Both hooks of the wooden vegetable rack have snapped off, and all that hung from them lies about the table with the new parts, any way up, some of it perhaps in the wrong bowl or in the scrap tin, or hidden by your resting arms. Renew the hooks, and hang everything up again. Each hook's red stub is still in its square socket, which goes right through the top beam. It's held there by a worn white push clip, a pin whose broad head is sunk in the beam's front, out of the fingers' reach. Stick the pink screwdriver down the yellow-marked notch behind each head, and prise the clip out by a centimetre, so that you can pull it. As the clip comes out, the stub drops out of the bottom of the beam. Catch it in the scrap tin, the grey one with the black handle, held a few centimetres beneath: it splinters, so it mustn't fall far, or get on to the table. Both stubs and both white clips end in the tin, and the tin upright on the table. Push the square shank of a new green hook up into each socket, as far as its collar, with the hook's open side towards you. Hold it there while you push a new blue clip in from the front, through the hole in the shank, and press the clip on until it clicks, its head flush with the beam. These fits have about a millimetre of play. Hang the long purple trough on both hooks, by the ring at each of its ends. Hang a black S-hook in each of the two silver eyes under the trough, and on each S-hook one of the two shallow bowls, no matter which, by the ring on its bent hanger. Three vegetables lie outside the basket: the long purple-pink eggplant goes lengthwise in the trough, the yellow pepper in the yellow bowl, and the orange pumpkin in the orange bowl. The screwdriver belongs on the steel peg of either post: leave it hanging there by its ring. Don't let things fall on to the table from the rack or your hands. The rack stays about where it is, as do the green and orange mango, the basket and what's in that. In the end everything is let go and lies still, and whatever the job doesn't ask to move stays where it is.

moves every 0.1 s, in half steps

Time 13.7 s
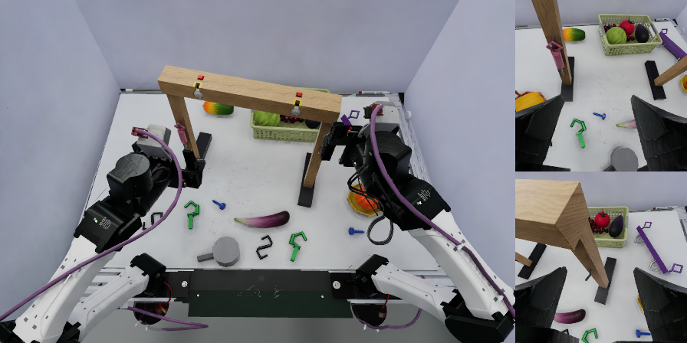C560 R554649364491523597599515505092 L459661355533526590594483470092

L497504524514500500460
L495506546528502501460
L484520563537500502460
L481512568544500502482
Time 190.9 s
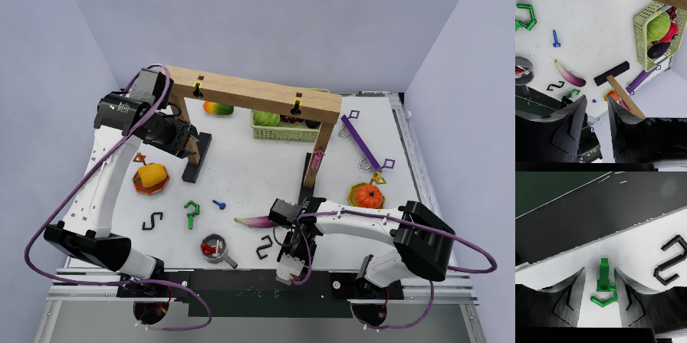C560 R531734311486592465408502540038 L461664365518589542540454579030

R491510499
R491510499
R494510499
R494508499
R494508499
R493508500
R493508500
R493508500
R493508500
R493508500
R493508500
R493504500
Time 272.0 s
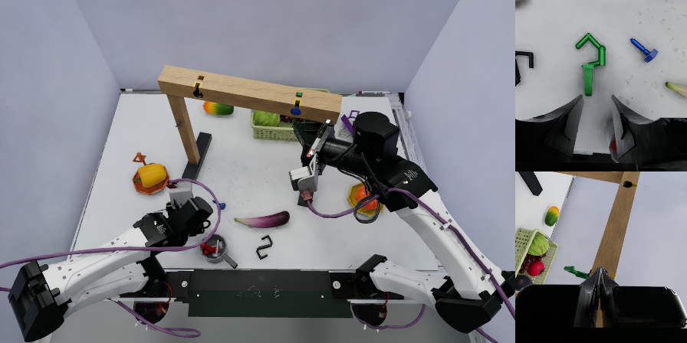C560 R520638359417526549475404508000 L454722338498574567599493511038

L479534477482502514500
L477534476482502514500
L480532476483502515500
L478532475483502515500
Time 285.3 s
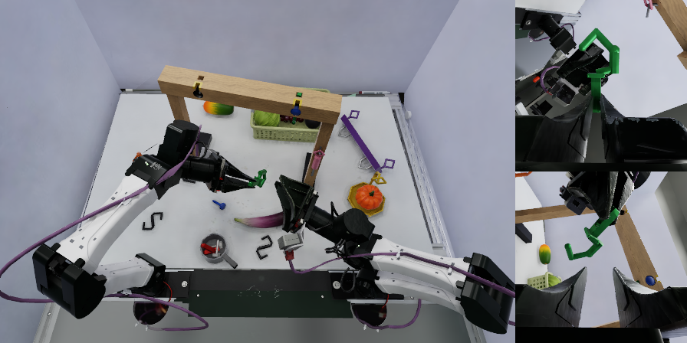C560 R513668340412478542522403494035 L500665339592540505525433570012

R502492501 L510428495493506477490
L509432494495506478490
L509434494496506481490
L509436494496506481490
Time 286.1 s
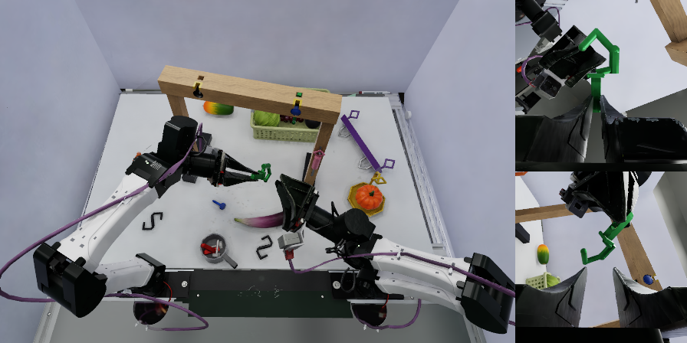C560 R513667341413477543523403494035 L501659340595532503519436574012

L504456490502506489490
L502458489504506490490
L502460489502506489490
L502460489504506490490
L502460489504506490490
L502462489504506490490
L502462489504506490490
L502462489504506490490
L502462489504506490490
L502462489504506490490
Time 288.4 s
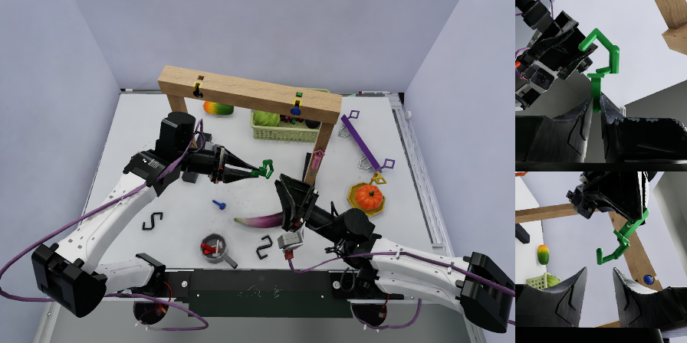C560 R513667341413476543523403494035 L502654340596528502518434573012

R483484508506494509500
R482484510505496508500
R485486509506496506500
R489478507507498507500
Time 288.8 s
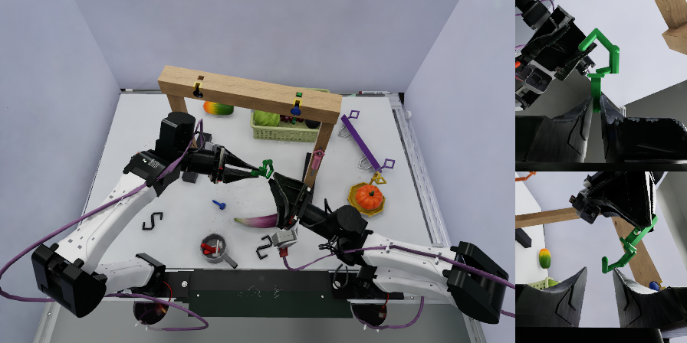C560 R509668342412477541524403495035 L502654340596528502518434573012

R489480507506498506500
R487486509
R486488508
R490490508
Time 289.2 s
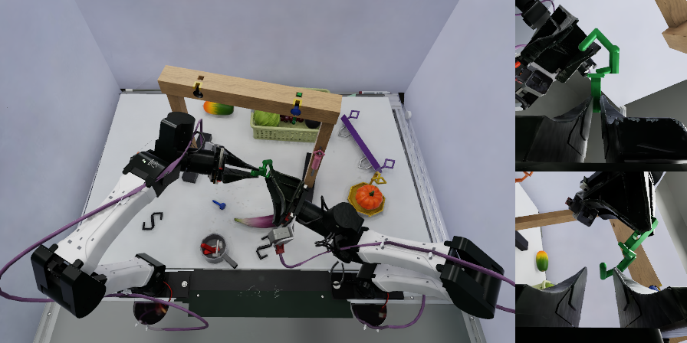C560 R507667344412476541524403495035 L502653339596528502518434573012

R494492506
R499492502
R501492503
R502492501
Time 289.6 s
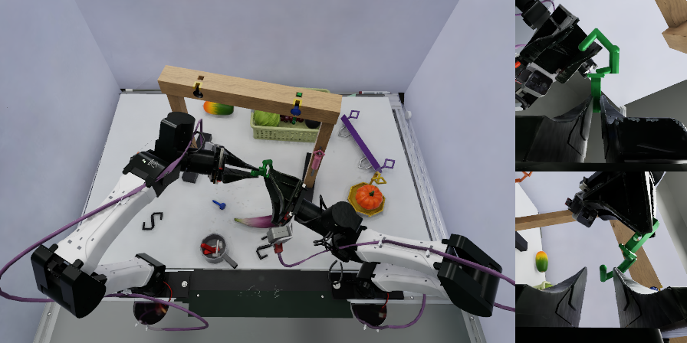C560 R506666344412475541525403494035 L502653339596528502518434573012

R502492501
R501494503
R501494503
R502494501
R502494501
R501494503
R502494501
R502494501
R502494501
R501494503
R502494501
R502496501
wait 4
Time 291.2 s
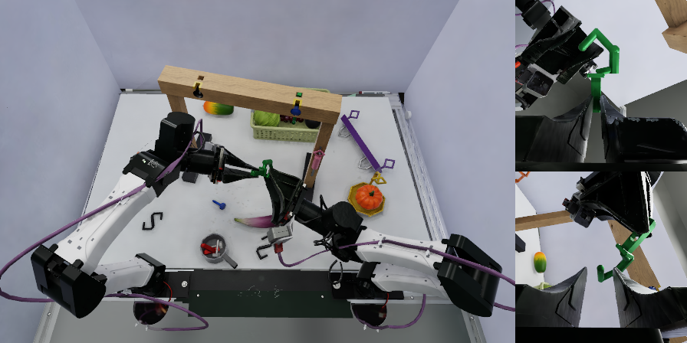C560 R507665344412474540526404494035 L502653339596528502518434573012

hold
hold
hold
hold
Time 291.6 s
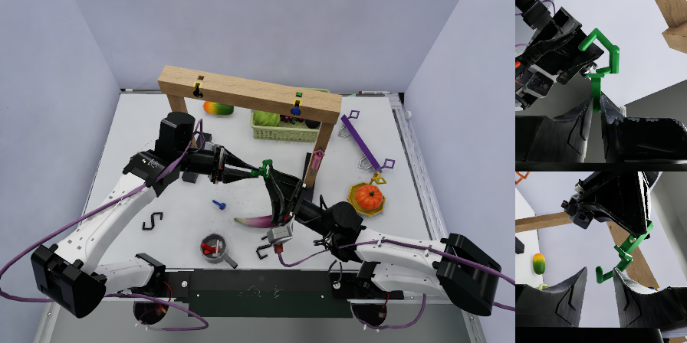C560 R506665343412473539526404493035 L502653339596528502518434573012

hold
R501504503
R501502503
R501498503497502498500
R502498501
hold
R502496501
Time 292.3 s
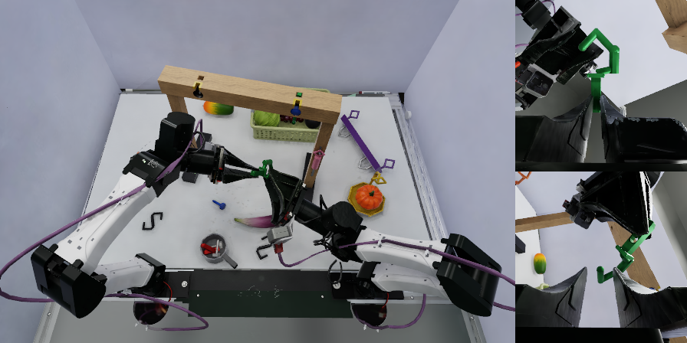C560 R506666344412474540526404494035 L502654339596528502518434573012

R502496501
R502496501
R502496501
R502496501
R502494501
R502496501
R502496501
R502494501
R502494501
R502494501
R502494501
R502494501
R503494502
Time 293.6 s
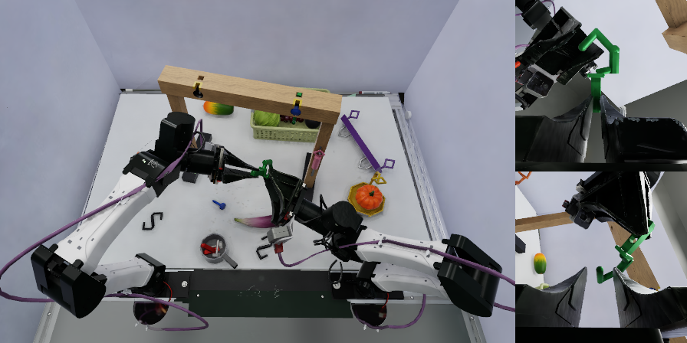C560 R506665344412474540525403494035 L502654339596528502518434573012

R503496502
R502498501
hold
hold
R502498504
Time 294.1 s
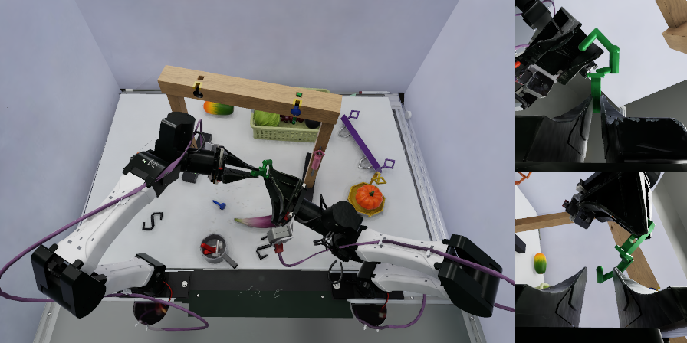C560 R506665343412474540525403494035 L502654339596528502518434573012

R502496504500502500465
R503496502500502500465
R502496501500502500479
R502498501500502500493
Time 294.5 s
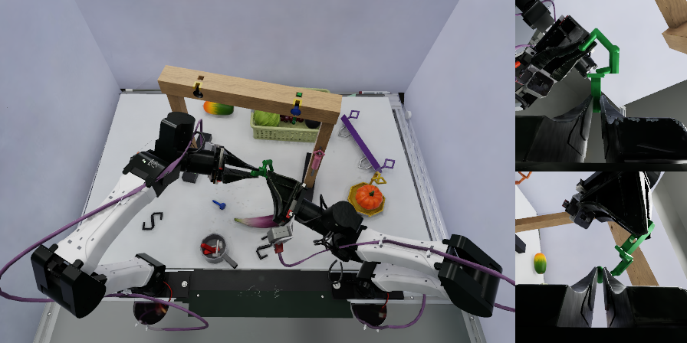C560 R506665343412474540525403494009 L502654339596528502518434573012

R502498501500502500493
R502498501500502500493
R502498501
R503498502
R502498504
R502498504
R502498501
hold
R503498502
R502498504
R502498504
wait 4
L500500500500500500514
L500500500500500500513
L500500500500500500512
R501496498
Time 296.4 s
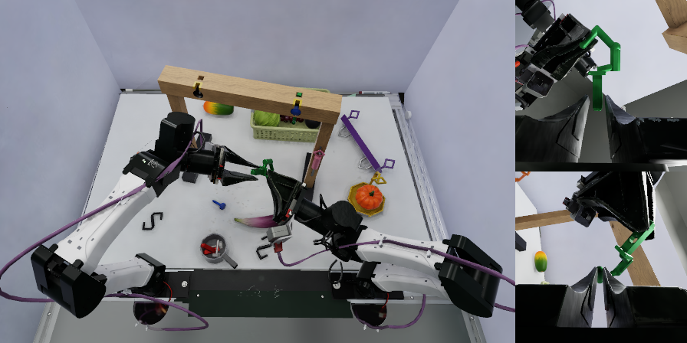C560 R506666344412475541525403494009 L502653339596528502518435573024

R499496497
R500494496
R499494497
R499494497 L482498491500502500500
R499494497 L468494483499504502500
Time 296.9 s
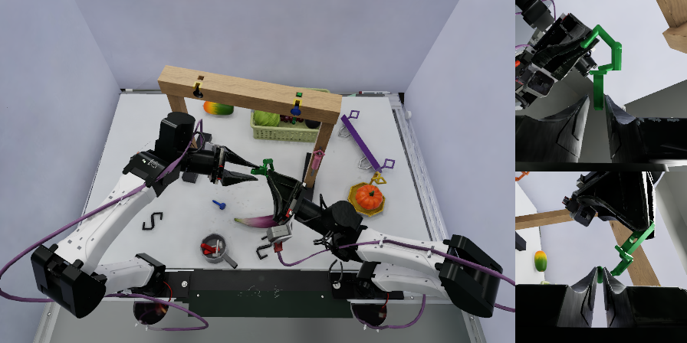C560 R507666344412475541525403494009 L501654339596528501518435574024

R499496497 L468494480
R499496494 L464490482
R499496494 L467492482
R500496496 L471496486
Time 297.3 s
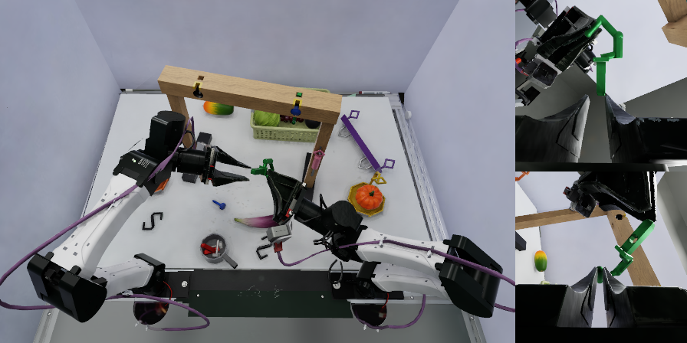C560 R507666344412475541525403494009 L496652338596528501518435574024

R499496497 L476496490
R499496497 L479494492503502499500
R499496497 L479492496
R499496497 L480492497
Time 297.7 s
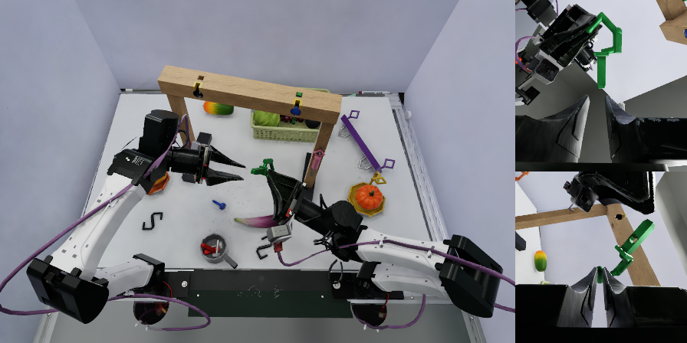C560 R507665344412475541525403494009 L493651338596528501518435574024

R499496497 L486494496
R499496494 L493496493
R499496494 L498504499
R499496494 L501506506
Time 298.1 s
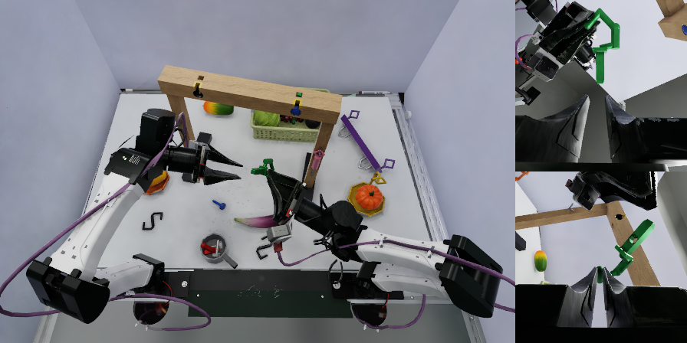C560 R507665344412475541525403494009 L492650338596527501518434573024

R499496497 L500506507
R499496497 L500504507
R499496497 L500504504
R499496494
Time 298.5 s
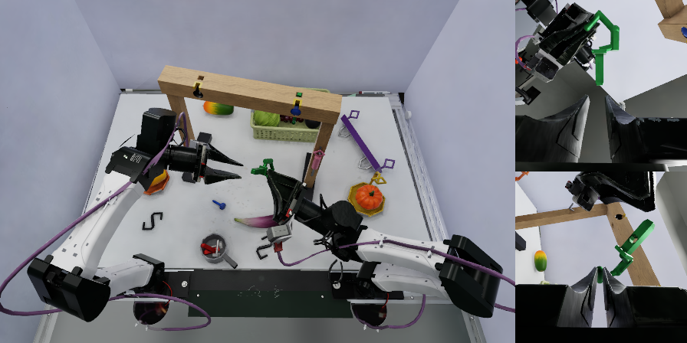C560 R507665344412475541525403494009 L493650339596527501518435574024

R498496496
R499496497
R499496497
R499496497
R499496494
R499496494
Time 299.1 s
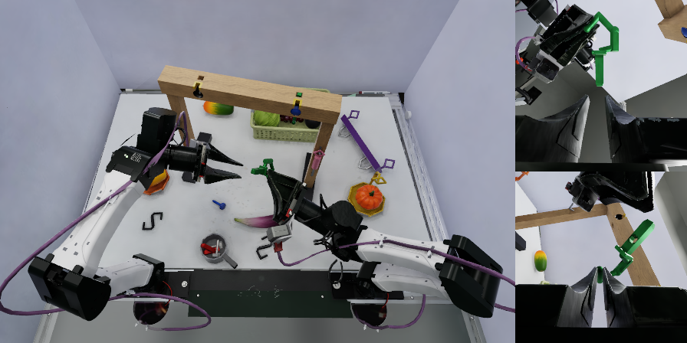C560 R507665344412475541525403494009 L492651339596527501518434573024

R499496494
R499496497
R499496497
R509494496496496495493 L501526506500492514517
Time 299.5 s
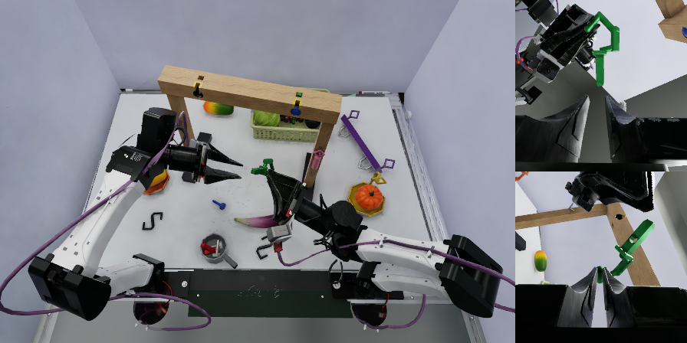C560 R507666344412476542524403494009 L492651339596528500519434573026

R519490493491496487493 L504554512503488530517
R536468487491496487493 L504572517505484541512
R545454481490494489493 L503582518505482548500
R537474483490492486493 L503576514506484544500
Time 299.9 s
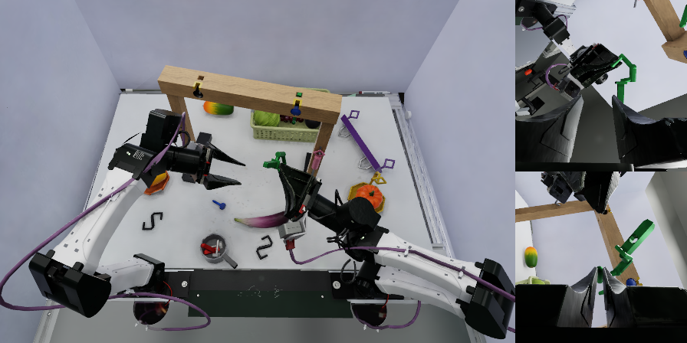C560 R515654342413474542526404492009 L493658340591541506524437574040

R528486485489492488493 L498578515505484548500
R522492488490492489493 L496582518506482551500
R526478485493494493493 L492586521507482556500
R531462484497496498493 L489592521508482559500
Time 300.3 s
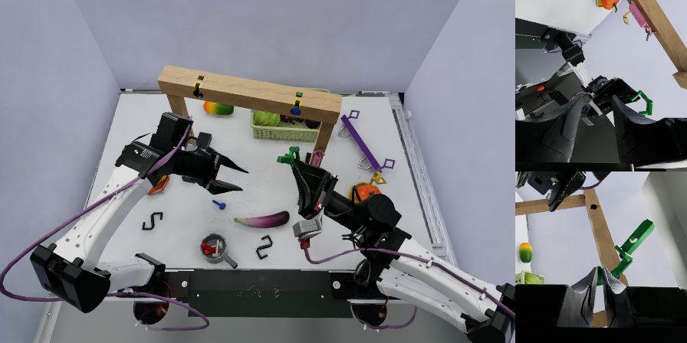C560 R521647341413475543524403492009 L493667342579560511533442574040

R521472485497494498493 L483590523509482560500
R505494492497494498493 L480590525509482560500
R489518498492492495493 L475588525509482560500
R481532504491492492493 L472586525510482563500
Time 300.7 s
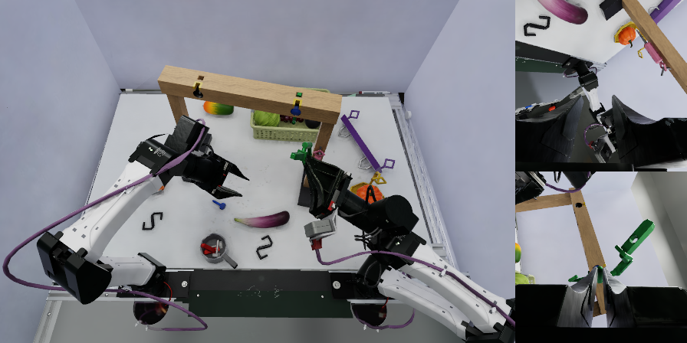C560 R525641338414471543527404490009 L492679343561578516544450575040

R483530504490494494493 L471582527510482563500
R486526503492494495493 L470580526511480561500
R486524503493494496493 L467578526511480561500
R486522503493494496493 L464578527511478561500
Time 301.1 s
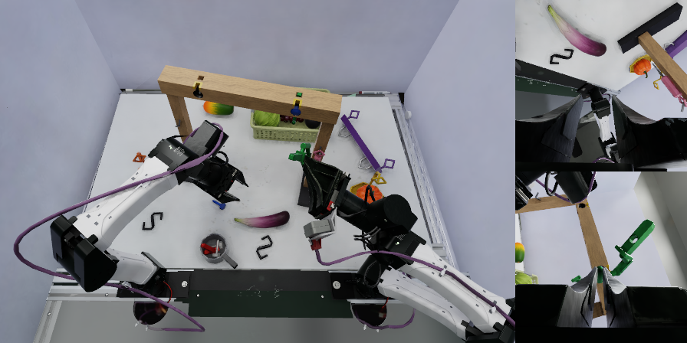C560 R525641339414472542526404491009 L490689345538590520554461575040

R486520503495494497493 L462576526511478561500
R487520501495494497493 L461574528514478561500
R486520503495496497493 L459572524516478562500
R488520504495496497493 L458568526516480562500
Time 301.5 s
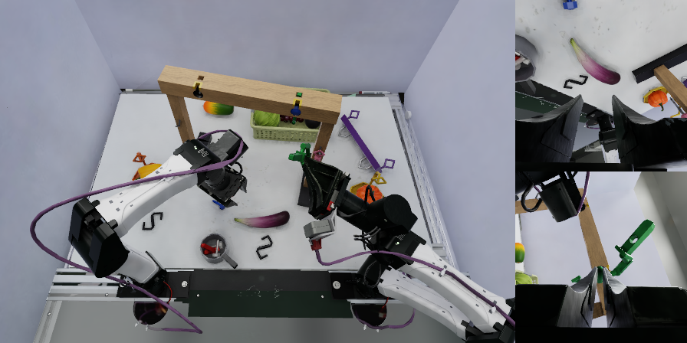C560 R525641338414472542526404491009 L488700347512597523559475577040

R488520504495496497493 L456566525517480563500
R490520505495496497493 L455564526518480561500
R488520504495496497493 L453564522520482562500
R488520504495496497493 L451562521522484563500
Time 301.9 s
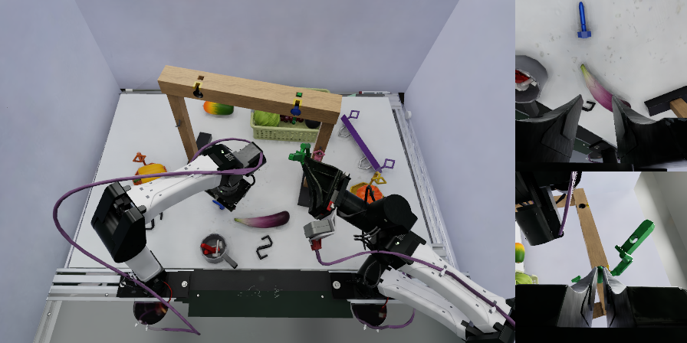C560 R525641338414472542526404491009 L486711349487596525560488579040

R488520504495496497493 L453558522522486559500
R488520504495496497493 L455550523521490553500
R488520504493496496493 L457538523520492543500
R489518503495496497493 L463516517519494533500
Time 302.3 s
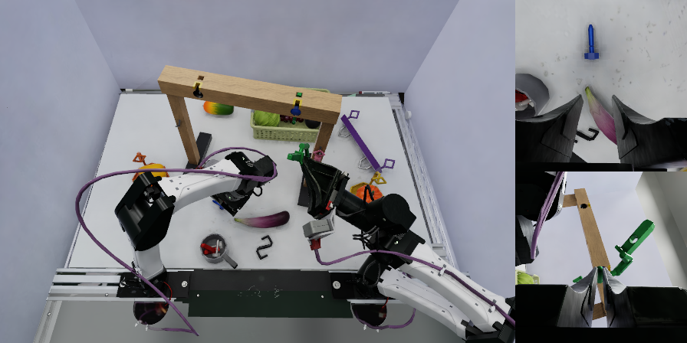C560 R524642339413473542526404492009 L483721351467590527559497581040

R491514499497496498493 L465510514517496525500
R494512499 L465508511513498520500
R494512499 L463512510511500521500
R494512499 L462518507509500520500
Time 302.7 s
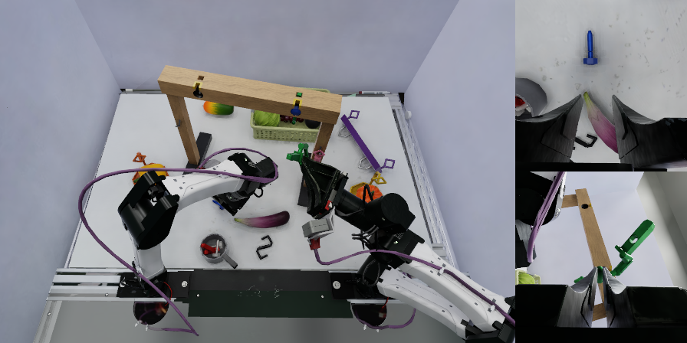C560 R524642339413474542525404492009 L483722352465589529558496581040

R494512499 L461524506508500521500
R494512499 L457526504506500520500
R494512499 L459526505506500520500
R494512499 L459522505507500519500
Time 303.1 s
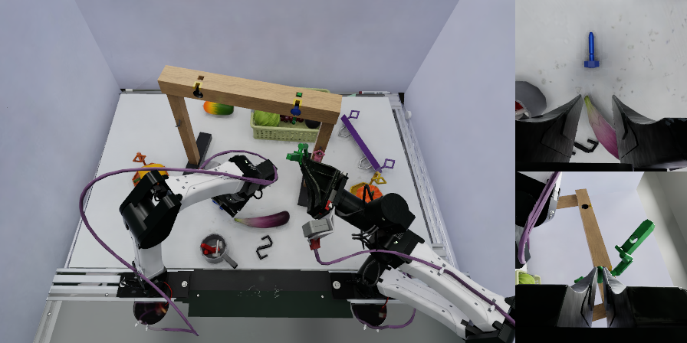C560 R524643339413474542525404493009 L482724352464589529558497581040

R496512500 L461516506507500519500
R496510500 L462512504507502519500
R497508501 L464508505507502519500
L464508505507502519500
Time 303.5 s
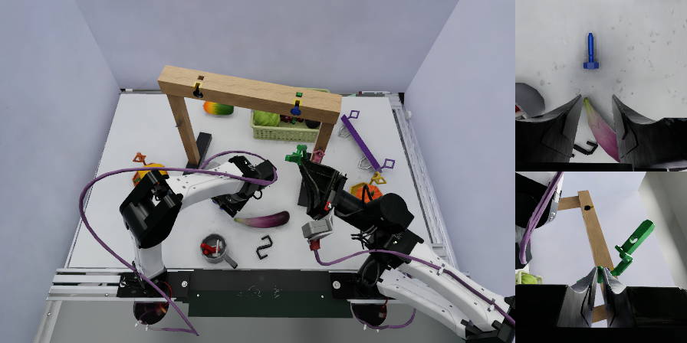C560 R523644339413475541525403494009 L482725352464589529558497581040

L462508504506502520500
L463508503506500520500
L463508503506500520500
L463508503507500519500
L463506503507500519500
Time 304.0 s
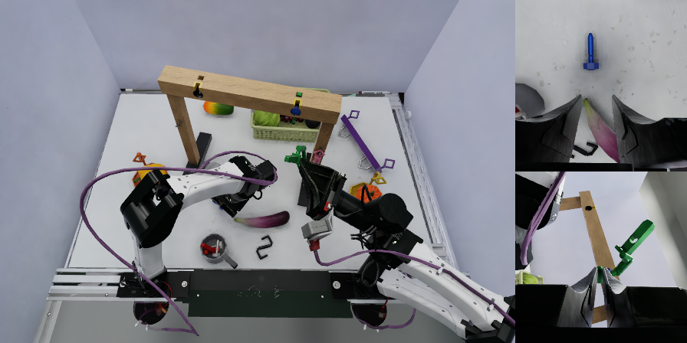C560 R523644339412475541525403494009 L482725352464589529558498581040

L463504503507500519500
L463504503507500519500
L463504503507500519500
L463504503507500519500
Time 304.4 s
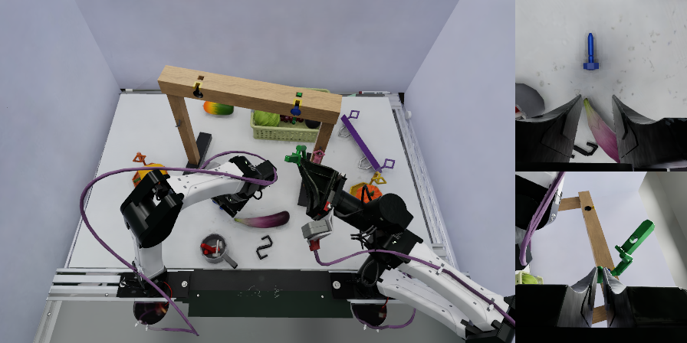C560 R523644339412475541525403494009 L482725352463588529558498581040

L463504503507500519500
L466504502507500516500
L475500503506500513500
L482498503504500509500
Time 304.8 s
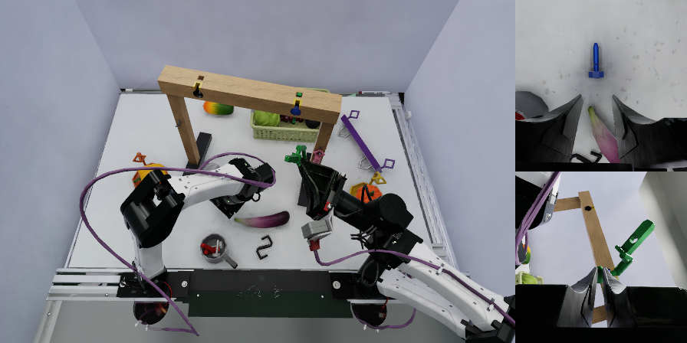C560 R523644339412475541525403494009 L479726352459586531559499581040

L489496503503500507500
L490498501
L490498501
L490498501
L490498501
L491498499
L491498499
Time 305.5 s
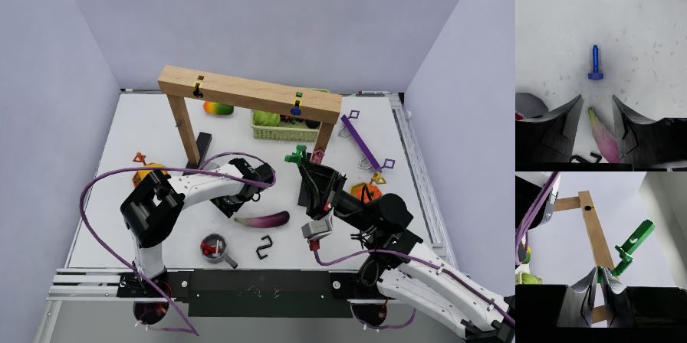C560 R523644339412475541525403494009 L478726352458585531559499581040

L491498499
L491498499
L493498500
L494498499
L494498499
L494498499
L494498499
L494498499
L496498500
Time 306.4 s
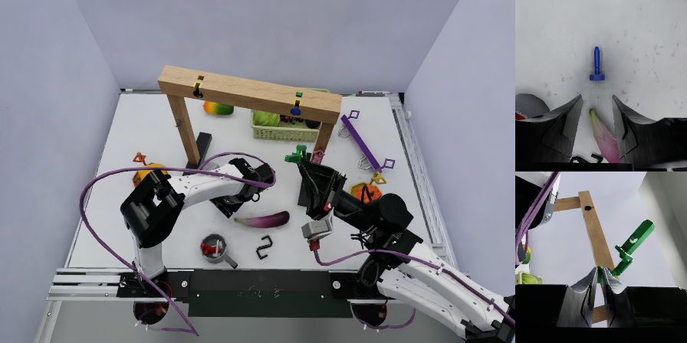C560 R523644339412475541525403494009 L478726352457585532559500581040

hold
hold
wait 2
L495512508
L492522514
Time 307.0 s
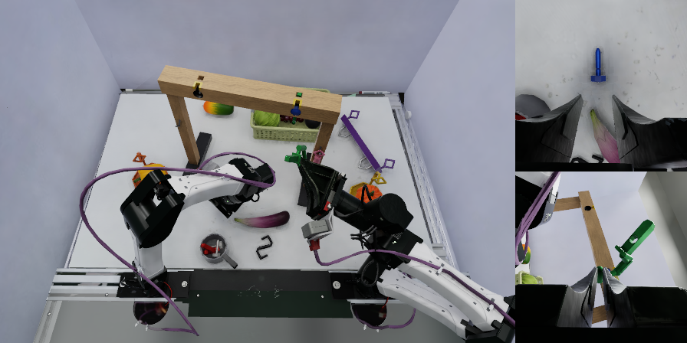C560 R523644339412475541525403494009 L477726352456584531559500581040

L489526517
L492526516
L499520513
L500518512
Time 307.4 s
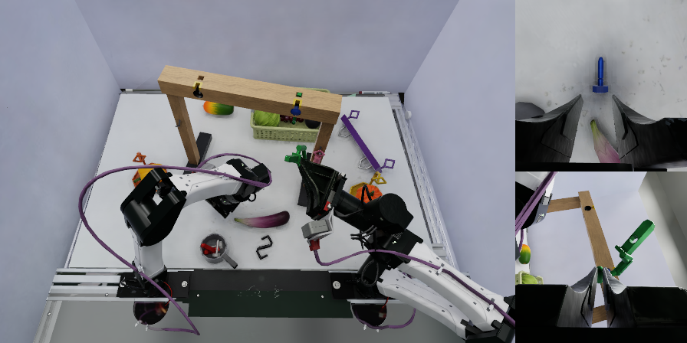C560 R523644339412475541525403494009 L474729353455584530557501582040

L500516512
L500516514
L500516514
L500516512501504498500
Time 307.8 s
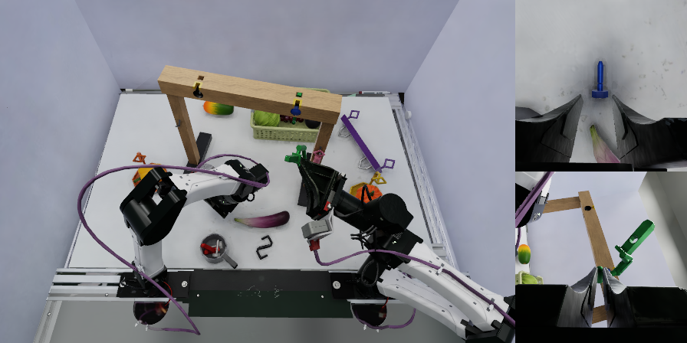C560 R523644339412475541525403494009 L473731354455584530557501582040

L498518511
L499514509
L502510508
L505506508
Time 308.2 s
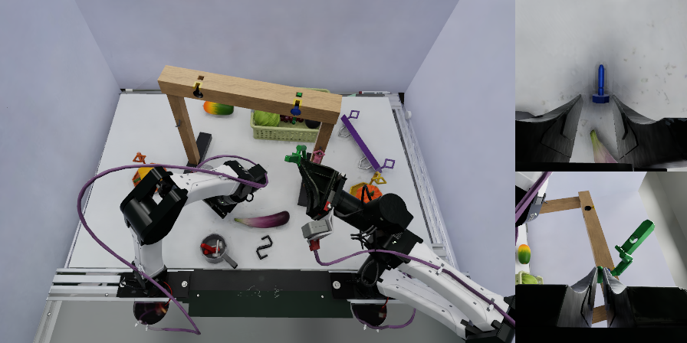C560 R523644339412475541525403494009 L472732354455584530557501582040

L505506508
L506506506
L506506506
L504506505
L504504505
L504504505
L504504505
L504504505
L504504505
L504504505
L504504505
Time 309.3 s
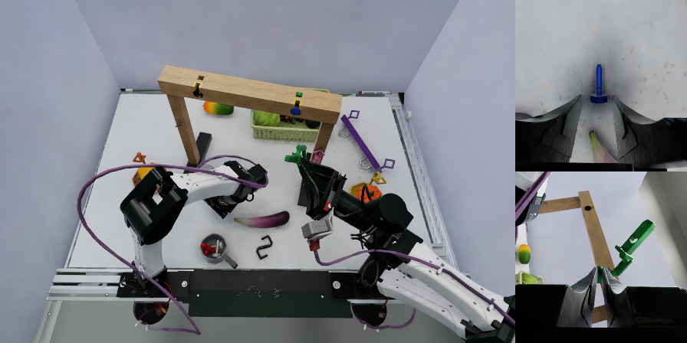C560 R523644339412475541525403494009 L473733355456584531558501581040

L502502504
hold
hold
L499502502499500502460
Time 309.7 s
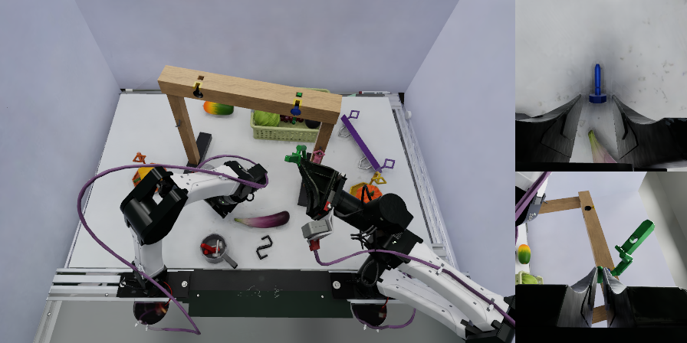C560 R523644339412475541525403494009 L473733355456584531559500581033

L499502502500500500460
L499500502500500500475
L501500503500500500480
L499500502500500500480
L501500503500500500480
L500472500
L501442498
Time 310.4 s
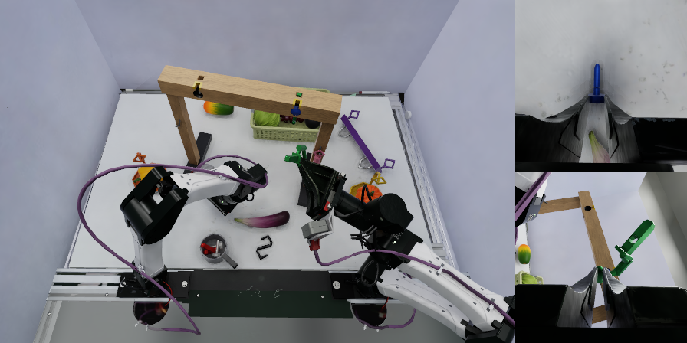C560 R523644339412475541525403494009 L473733355456584531559501581021

L504426500502500497490
L510412506506500494490
L508428505507500493490
L503446502503500495490
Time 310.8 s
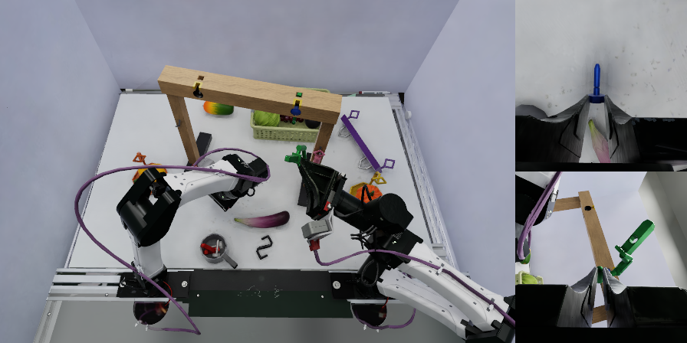C560 R523644339412475541525403494009 L474726356456584532559500581021

L499470497
L499482497
L501488498501500498490
L499494497
L499492497
L499492497
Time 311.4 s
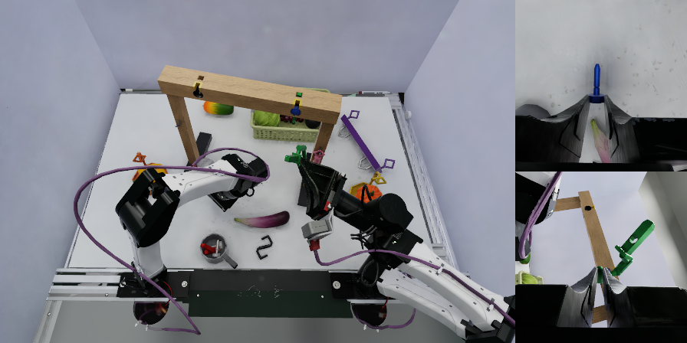C560 R523644339412475541525403494009 L473725355456584531559501581021

L501492498
L501492498
L501492498
L501492498
L501490498
L501490498
L501490498
L501490498
L501490498
L501492498
L501492498
L503494499
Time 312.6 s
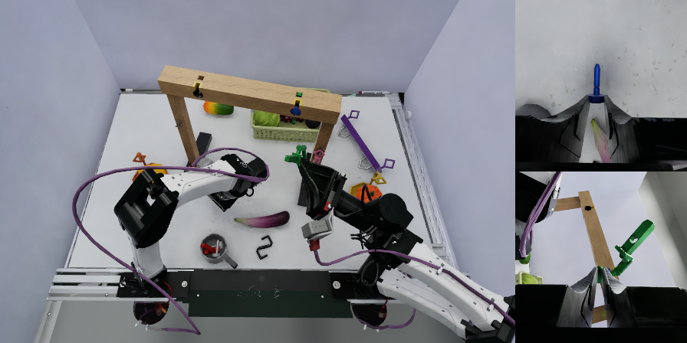C560 R523644339412475541525403494009 L473725355456584531559501581021

L503496499
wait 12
R480492516495496511493 L494470506495512492490
R460484534491492522493 L488442511492524486490
R460484534491494522493 L489442510493524484490
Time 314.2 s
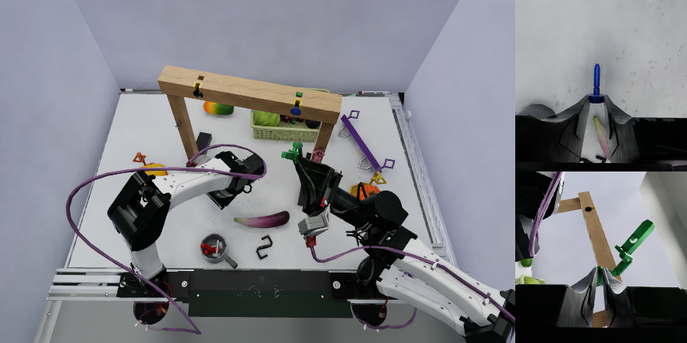C560 R519645342413474541527404498009 L471720356460586533562498578021

R452490539490492524493 L488434511496526481490
R454484535490492527493 L494436510494530480490
R449476539490492531493 L493430515493532477490
R461476528493492526493 L498442515494526480490
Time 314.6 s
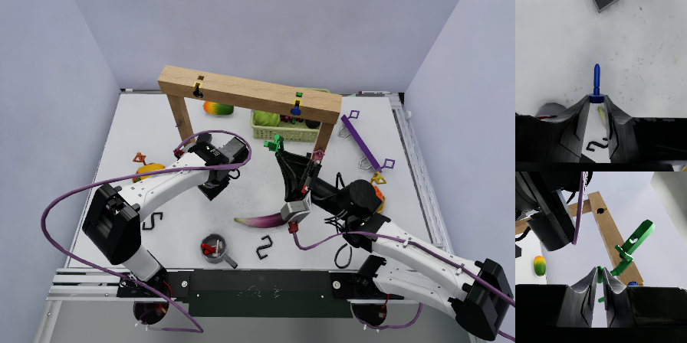C560 R510652350412475541531405510009 L467709358472589536569492572021

R459476531492494528493 L500440514498526477490
R460466529494494532493 L501442513498528477490
R451462537495494535493 L498434515500530474490
R456466532495494527493 L498440518502526478490
